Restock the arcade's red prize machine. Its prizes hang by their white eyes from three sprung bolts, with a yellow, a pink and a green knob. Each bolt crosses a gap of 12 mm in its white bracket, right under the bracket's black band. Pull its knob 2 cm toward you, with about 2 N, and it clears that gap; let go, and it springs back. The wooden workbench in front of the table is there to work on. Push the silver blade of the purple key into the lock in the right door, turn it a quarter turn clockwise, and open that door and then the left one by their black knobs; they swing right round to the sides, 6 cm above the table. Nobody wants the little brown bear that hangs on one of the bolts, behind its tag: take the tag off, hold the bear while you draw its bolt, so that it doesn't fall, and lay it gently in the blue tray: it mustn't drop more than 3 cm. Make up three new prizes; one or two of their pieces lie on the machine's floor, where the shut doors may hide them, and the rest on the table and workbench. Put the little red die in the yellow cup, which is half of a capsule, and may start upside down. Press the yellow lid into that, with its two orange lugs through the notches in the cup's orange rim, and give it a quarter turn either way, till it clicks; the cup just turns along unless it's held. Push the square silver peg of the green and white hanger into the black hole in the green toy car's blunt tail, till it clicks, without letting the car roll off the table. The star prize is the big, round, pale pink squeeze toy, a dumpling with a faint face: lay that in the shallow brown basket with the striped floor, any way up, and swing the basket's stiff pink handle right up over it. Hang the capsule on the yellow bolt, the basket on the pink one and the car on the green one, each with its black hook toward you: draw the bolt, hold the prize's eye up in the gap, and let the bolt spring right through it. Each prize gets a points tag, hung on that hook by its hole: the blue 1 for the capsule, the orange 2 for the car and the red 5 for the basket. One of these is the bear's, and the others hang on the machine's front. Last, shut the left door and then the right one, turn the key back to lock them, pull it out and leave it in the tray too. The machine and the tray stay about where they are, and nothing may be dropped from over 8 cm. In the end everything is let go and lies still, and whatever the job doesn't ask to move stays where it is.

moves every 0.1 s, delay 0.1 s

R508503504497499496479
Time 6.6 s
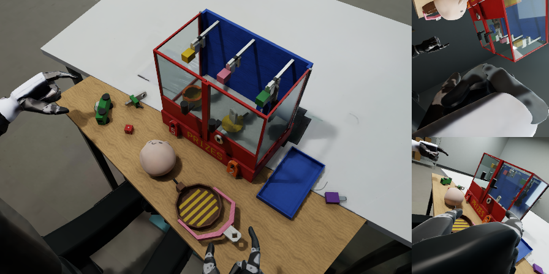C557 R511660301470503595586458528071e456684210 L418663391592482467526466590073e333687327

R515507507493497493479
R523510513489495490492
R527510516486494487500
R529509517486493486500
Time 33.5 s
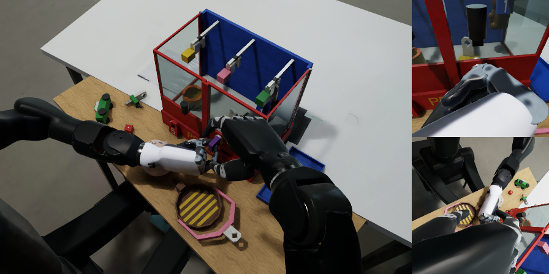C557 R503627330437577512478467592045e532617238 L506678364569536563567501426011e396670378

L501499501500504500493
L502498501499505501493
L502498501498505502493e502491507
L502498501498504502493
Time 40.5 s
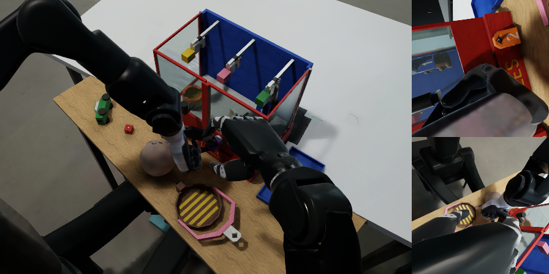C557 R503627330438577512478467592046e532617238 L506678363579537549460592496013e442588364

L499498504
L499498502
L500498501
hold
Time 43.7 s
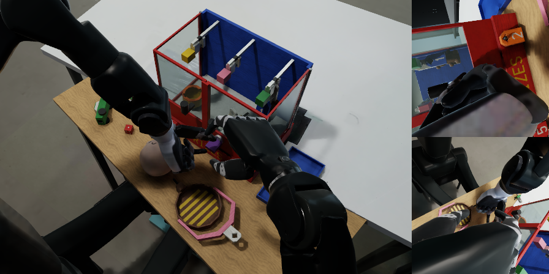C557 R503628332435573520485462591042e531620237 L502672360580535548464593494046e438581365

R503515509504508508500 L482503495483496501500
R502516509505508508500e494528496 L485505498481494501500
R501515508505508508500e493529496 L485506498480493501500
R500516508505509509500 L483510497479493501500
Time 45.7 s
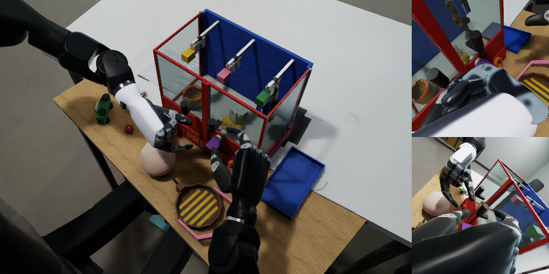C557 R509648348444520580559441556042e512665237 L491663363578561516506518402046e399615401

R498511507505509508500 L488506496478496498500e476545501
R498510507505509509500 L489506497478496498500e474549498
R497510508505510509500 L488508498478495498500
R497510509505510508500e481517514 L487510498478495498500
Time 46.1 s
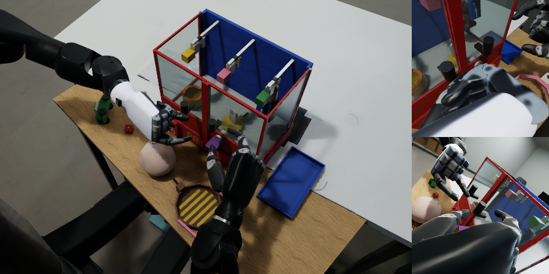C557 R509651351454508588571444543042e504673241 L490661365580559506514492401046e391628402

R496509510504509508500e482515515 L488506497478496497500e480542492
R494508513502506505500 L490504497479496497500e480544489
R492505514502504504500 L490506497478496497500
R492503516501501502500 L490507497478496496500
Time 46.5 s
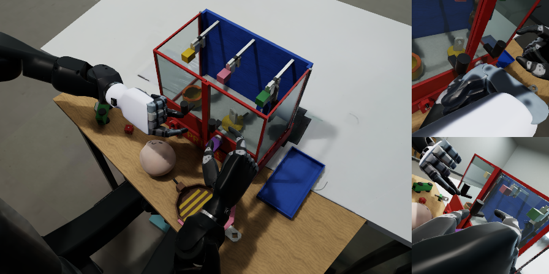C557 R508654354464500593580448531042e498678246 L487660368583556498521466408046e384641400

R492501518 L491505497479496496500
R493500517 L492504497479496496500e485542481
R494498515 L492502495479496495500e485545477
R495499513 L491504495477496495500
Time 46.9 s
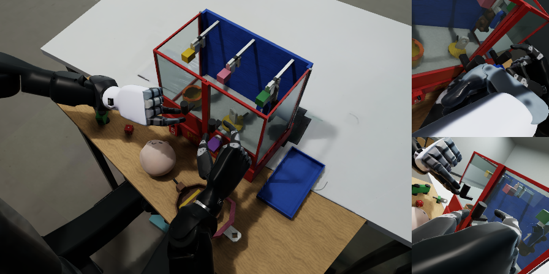C557 R506655360464499593581450531042e495680252 L486658372587549493526443422046e379652395

R496500511 L490506493477497496500
R497500507 L491501494479497494500e490537474
R498500504 L492499495479497493500e491539470
Re507495501 L492502495478496494500
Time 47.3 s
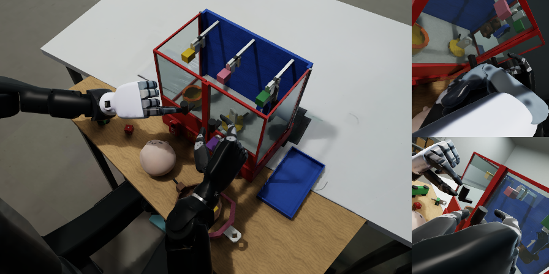C557 R504655363464499593581450531042e495680255 L484657376590541488528423442046e376663388

Re508495501 L492503494478496494500
L492499495479496493500
R502500500 L493498496480497493500e496532466
L495500494487499495500e498527470
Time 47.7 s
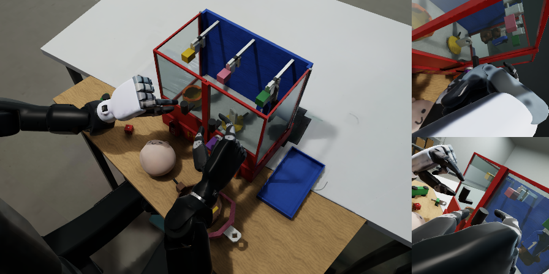C557 R504655364464499593581450530042e496680256 L482657378594531485525409467046e374673380

L494502494487499495500
L494500495485498495500
L494497496486498495500
Re507495500 L494497495487498494500e501520471
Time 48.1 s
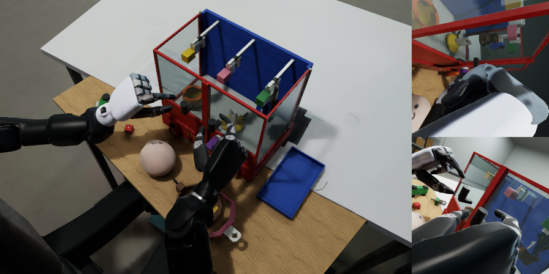C557 R504655363464499593581449530042e497679256 L480657379596525485522404483046e373680372

Re507495500 L494497497487498494500e502522468
L496500494490499496500
L497501491495500497500
L497499492498501497500
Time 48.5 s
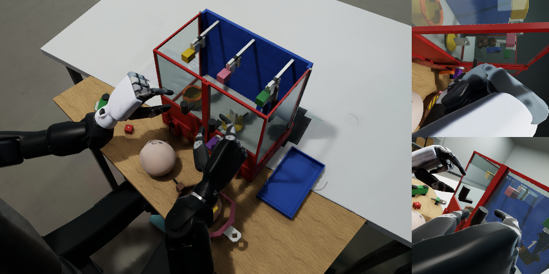C557 R504655364464500593581450531042e498678256 L480656380597520485520402496046e374685365

L497497494498501497500
L497497494
L497497494
L498498495
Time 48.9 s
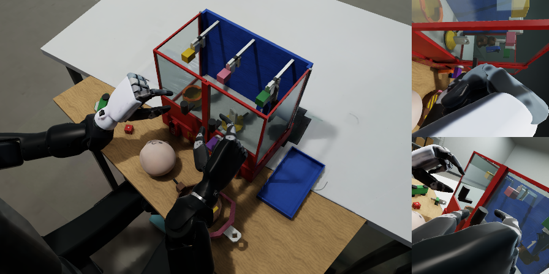C557 R504655364464499593581449530042e498678256 L479656380597519485518402497046e374685364

L499500497
hold
hold
hold
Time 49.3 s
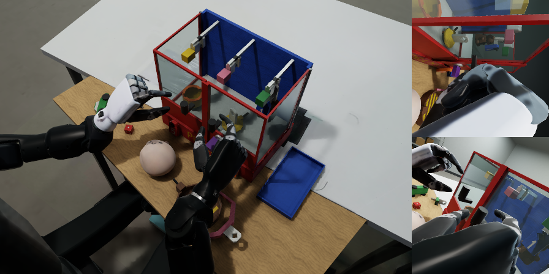C557 R504655364464499593581450530042e498678256 L479656379597517484517402497046e374686364

R500500500500500501472
R500500500500500501472
R500500500500500500490
R500501500500500500493
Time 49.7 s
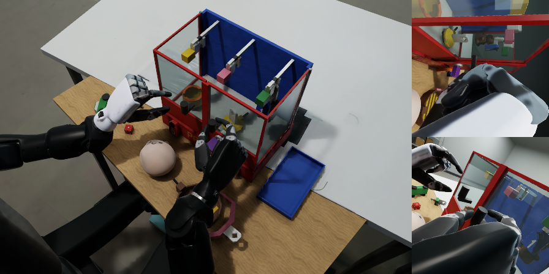C557 R504655364465499594581450530022e498678256 L479656379597517484517402497046e374686363

R500500500500500500493
R499500500500500500493
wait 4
R503500493
R506500487
R512499476500502500490
R517498469
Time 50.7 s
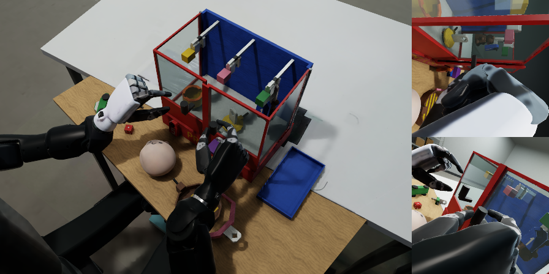C557 R505655361465499594581450530022e499678253 L479656379597517484517401497046e374686363

R513498477
R517499477500502499490
R521500473500503499490
R523498472e512487471
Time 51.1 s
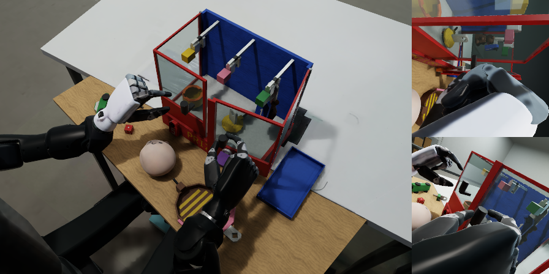C557 R510655352466499594582450529022e501676244 L479656379597517484517401497046e374686363

R526499472500503499490e513485471
R529499473500503499490
R527499476500503499490
R531499477500503499490
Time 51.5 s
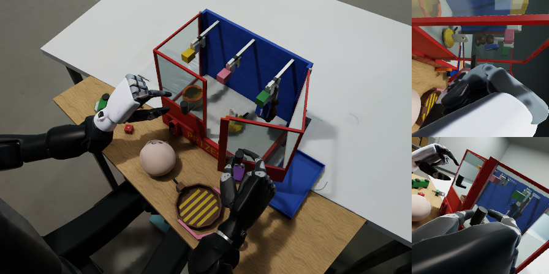C557 R519655342469499595583451527022e504672234 L479656379597517484517401497046e374686363

R533499478
R532499480500503499490
R535499482499504499490
R536500484499504499490
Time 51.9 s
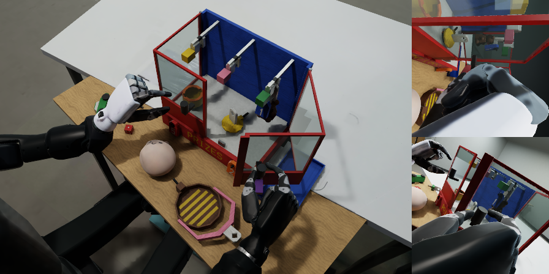C557 R530655335471498596583450525022e506668227 L479656379597517484517401497046e374686363

R534500486499503499490
R535501489499503499490
R537501491499503499490
R535501492499503499490
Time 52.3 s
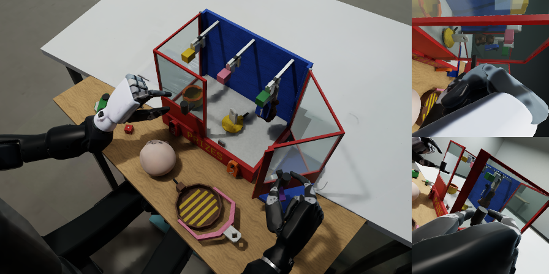C557 R542655330474498596584450522022e509664224 L479656379597517484517401497046e374686363

R536501495499503499490
R538501498e505499511
R536501499499503500490e503501513
R535501502499504500490
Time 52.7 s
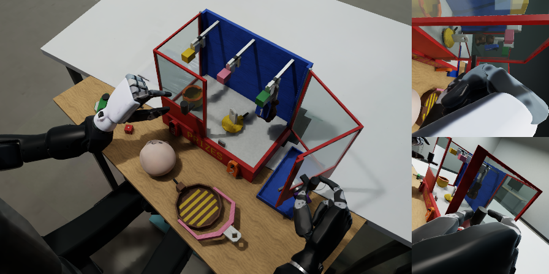C557 R556655328476499597584450520022e511662227 L479656379597517484517401497046e374686363

R536500505
R534500505500503500490
R531498508500503499490e505501525
R527497509e503502527
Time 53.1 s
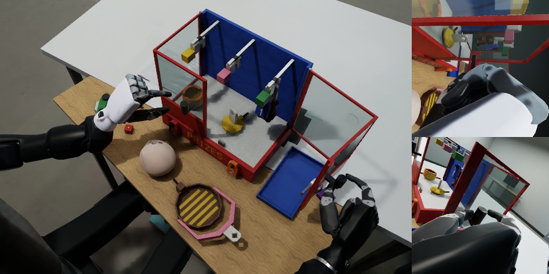C557 R569655329479499598585450518022e514661233 L479656379597517484517401497046e374686363

R524499509500502500490
R516499507
R513498507
R512498506
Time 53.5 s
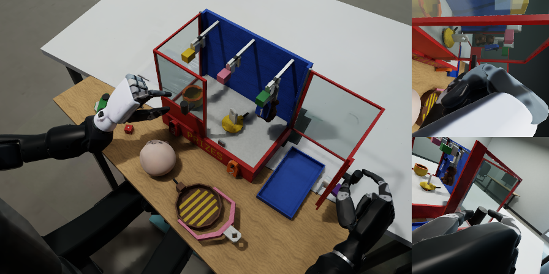C557 R577655332481500598585450516022e516661241 L479656379597517484517401497046e374686363

R511499505501501500490e499503516
R506498504e497505512
R505499504
R506499504
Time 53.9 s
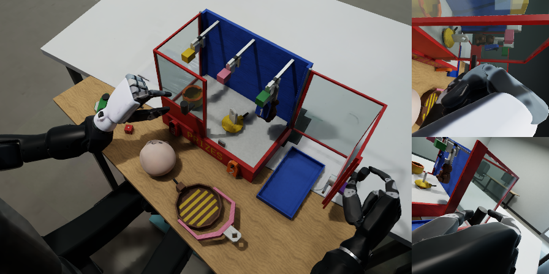C557 R580655333481500598585450516022e516661246 L479656379597517484517401497046e374686363

R507500504
R507499504500501500490
R506499504e498503512
R504500502e497504509
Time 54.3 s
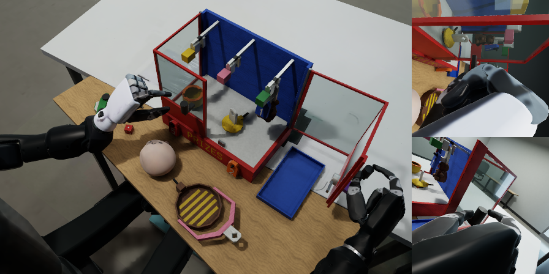C557 R583655334482500598585450515022e516660249 L479656379597517484517401497046e374686363

R501501501
hold
hold
R500500500500500500520
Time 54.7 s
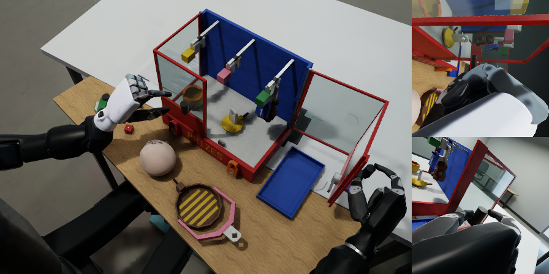C557 R583655335482500598585450515022e516661251 L479656379597517484517401497046e374686363

R500500500500500500520
R500500500501500500510
hold
hold
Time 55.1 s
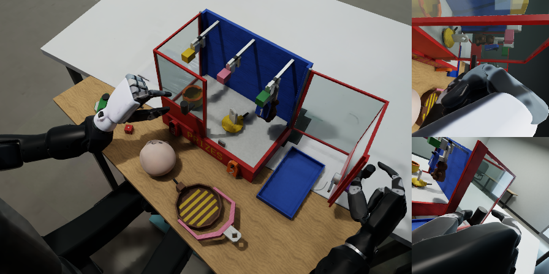C557 R583655335482499598585450515032e516661251 L479656379597517484517401497046e374686363

hold
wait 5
R502500491 L508501499
R504500482 L515502497
R505500476 L517502497
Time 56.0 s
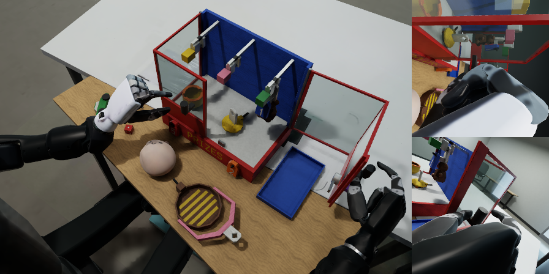C557 R583655334482499598585450515032e516661250 L480657379597517484517402498047e375686363

R506500475 L515499497
R505500478 L513498498e515504491
R504500482e496505492 L510499498e512505490
R503500489e495506498 L506500499
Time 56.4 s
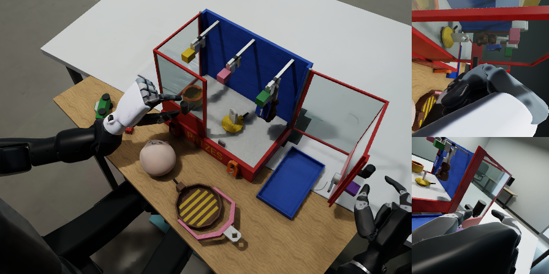C557 R585655326482499598585449515032e515662245 L485658377597517484517402498047e380687361

R502500492 L505501499
R499503495 L505500500
R501502492 L505500500
R501501492 L505499500
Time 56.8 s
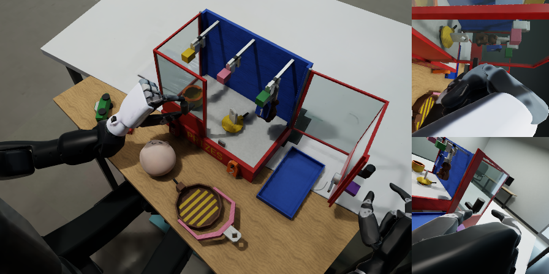C557 R585655323482499598585449515032e514663244 L486658377597517484517401499047e382688359

R502500491 L505499499
R502499491 L505499499e506502494
R502499494e497504500 L504499500e505502494
R501499497e497504502 L502499500
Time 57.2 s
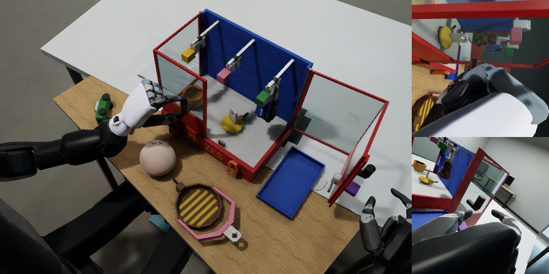C557 R586655320482499598585449515032e514663242 L488658377597517484517401498047e383688359

hold
R499503501
R499502500
hold
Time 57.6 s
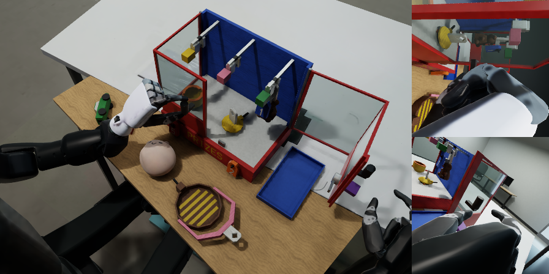C557 R586654319482498598585449514032e514663243 L488658377597517484517401498047e384688358

hold
L500500500500500501476
L500500500500500501476
L500500500500500500489
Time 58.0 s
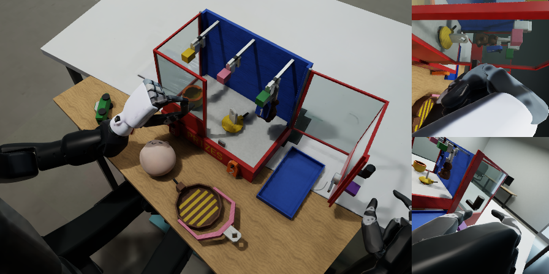C557 R586654319482499598585449515032e514664243 L488658377597518484518402499038e384688358

L500500500500500500493
L500500500500500500493
L500500500500500500493
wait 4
L494500501500499500490
L487500503500498500490
L476498505501496499490
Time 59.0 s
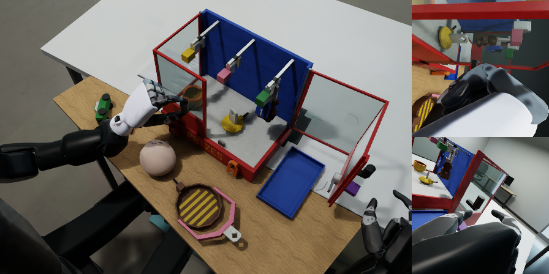C557 R586654319482499598585449515032e514664242 L488658377597518484518402499037e383688358

L467498508501494499490
L463498512500493499490
L461499515500493500490
L468499514500494500490
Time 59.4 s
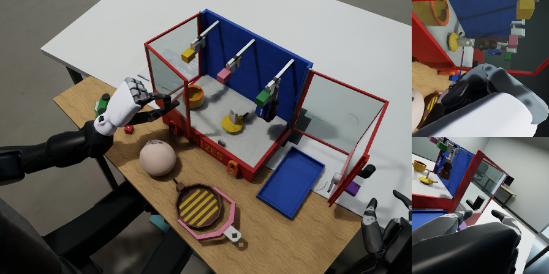C557 R586654319482499598585449515032e514664242 L477658380598518491518402499037e374690356

L469499517500494499490e478503490
L467499520500494499490e478503490
L470498519500494499490
L471498522500493499490
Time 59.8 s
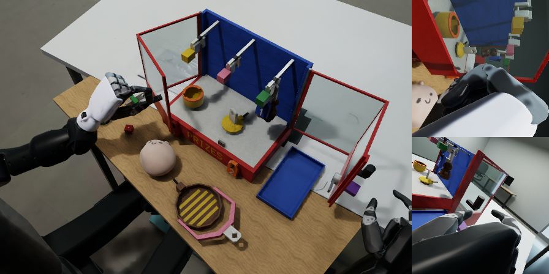C557 R586654319482499598585449515032e514664242 L466658386598518498518402500037e365690354

L470498526500493499490
L474498525500493499490
L475498528500493500490
L475499531499493500490
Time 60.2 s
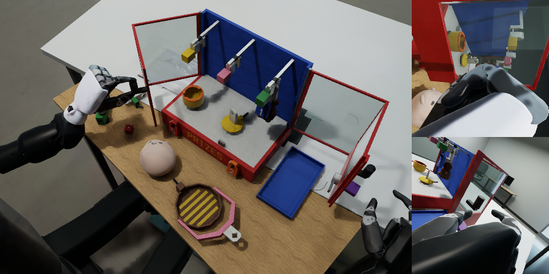C557 R586654319482499598585449515032e514664242 L457658394598518505518402501037e359689354

L477498529500493500490e490497502
L480499531500493500490e494497503
L481499534500493499490
L482499532499493499490
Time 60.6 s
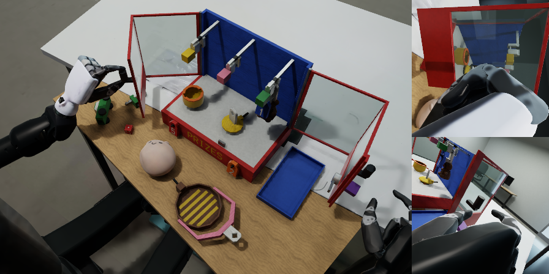C557 R586654319482499598585449515032e514664242 L449658404598518512518402502037e355688355

L485499534499493500490
L487498537500493500490
L489498534500494500490
L492498534499494500490
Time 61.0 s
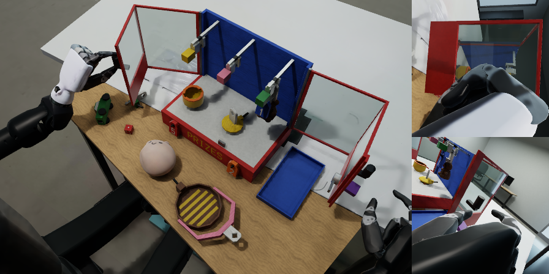C557 R586654319482499598585449515032e514664242 L444659415596518520518402504037e354686358

L494498538499494499490
L496498535499494499490
L499498535500494500490
L501497537500494500490
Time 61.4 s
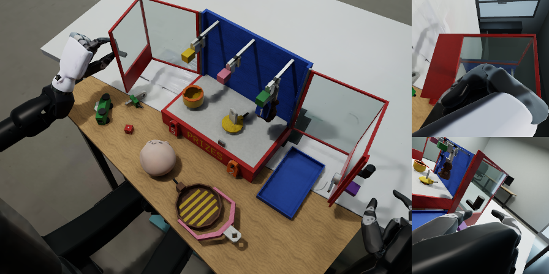C557 R586654319482499598585449515032e514664242 L441659428594518528517402505038e357684364

L502497533499495500490
L504497529499495499490
L505497526499496499490
L505497524499496499490
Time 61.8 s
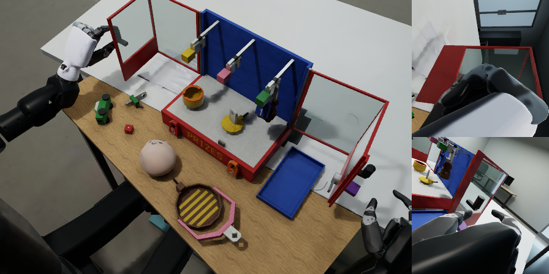C557 R586654319482499598585449515032e514664242 L441659439592518534517402506038e362681369

L504497515
L504497512
L505497512500498499490
L504497512
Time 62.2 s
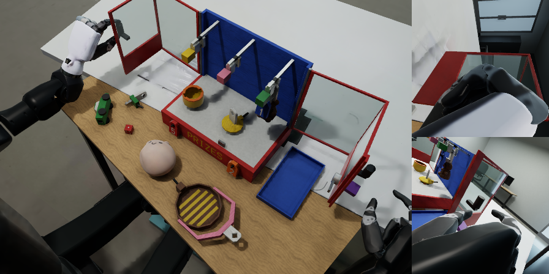C557 R586654319482499598585449515032e514664242 L442659445591519537517402507038e366680372

L504497508
L504497507
L504498507499499499490
L504497508e512500501
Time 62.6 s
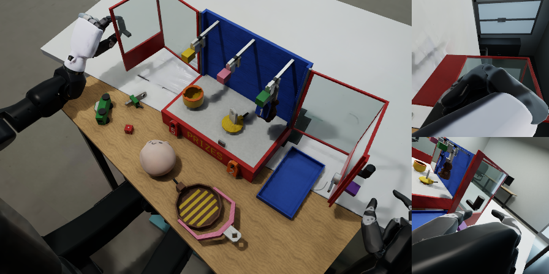C557 R586654319482499598585449515032e514664242 L443659448590519539517402507038e368679374

L504497508499498499490e513500501
L503497507
L504497503
L503498502
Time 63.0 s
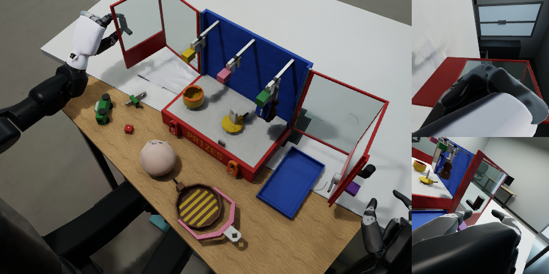C557 R586654319482499598585449515032e514664242 L444659450590519540517402508038e371679374

L502498501
L502497500
L502498500
L502499501
L502499500
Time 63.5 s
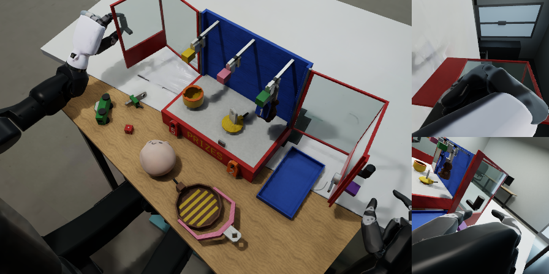C557 R586654319482499598585449515032e514664242 L444659451589519541517402508038e371678374

L501498500
hold
hold
L501499500501500500519
L501499500501500500519
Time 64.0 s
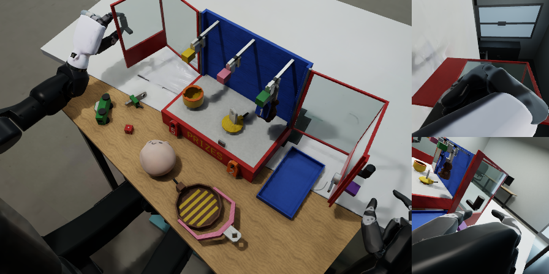C557 R586654319482499598585449515032e514664242 L444659451589519541517402509039e372678374

L500499500500500500510
L498501500
L498503500
L499503500
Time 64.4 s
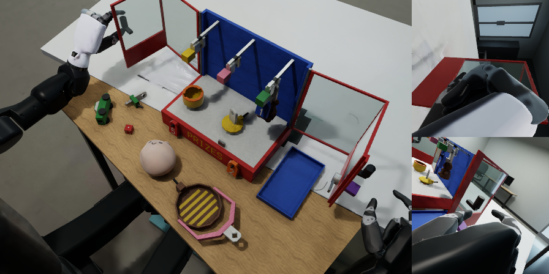C557 R586654319482499598585449515032e513664242 L445658451590518540516402508046e372678374

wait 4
R495500499497502496513 L494499497
R489499498494503491513 L489497495
R482499495493504487507 L481497492
R479500493492505485500 L475496491
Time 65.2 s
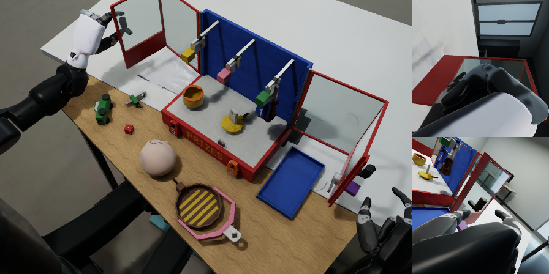C557 R583653319486505599581443515042e512665240 L443657449590518539516402508046e370679373

R476501493492504484500 L472497491
R476501493492504484500 L473500490
R477502494493504484500 L476501492
R477502495494503483500 L480501493
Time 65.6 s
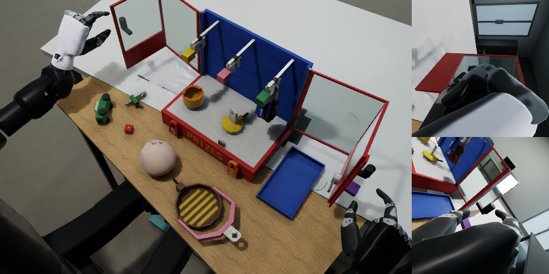C557 R575652317496518598566427516042e508668232 L435654446590517540515401507046e361680370

R477502497494501483500 L488502496
R478502498495501483500 L494502499
R479501501495501483500 L497502501
R479501505495500483500 L498500501
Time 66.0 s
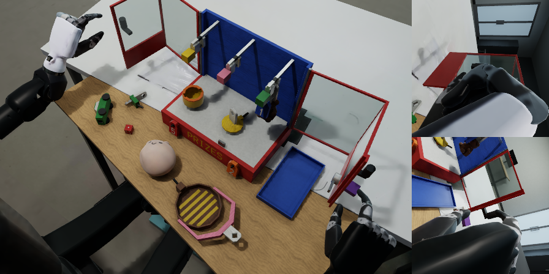C557 R566652317506527596546414521042e504670227 L431655444590517540516402508046e357681368

R480501509495499483500
R481500511494498483500e507492494
R482500514494498483500e510489496
R484499514493499482500
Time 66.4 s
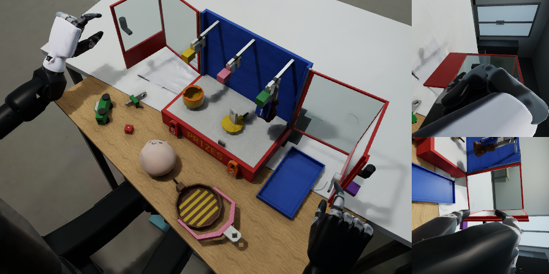C557 R558654320513533594523407530042e504670226 L431655444590518540516402508046e357681368

R486496515494499482500
R484496518495498482500
R484497519496499482500
R484496520496499482500e510492508
